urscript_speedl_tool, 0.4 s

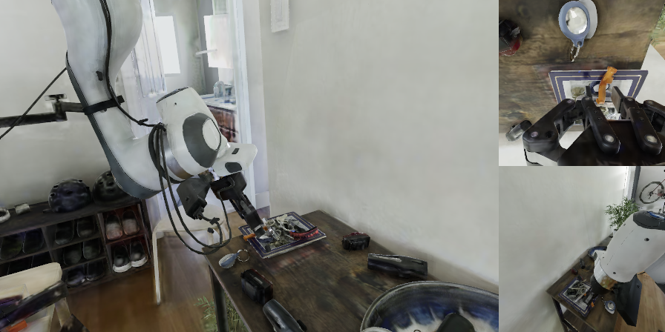R -10 353 601, 38 91 14, -35 1 94, 33. Camera 404, -2 32 95, 100 7 0

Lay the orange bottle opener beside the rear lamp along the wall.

speedl(in_tool([0.015, -0.003, -0.002, 0.00, 0.00, 0.00]), a=5)
rq_move(158)
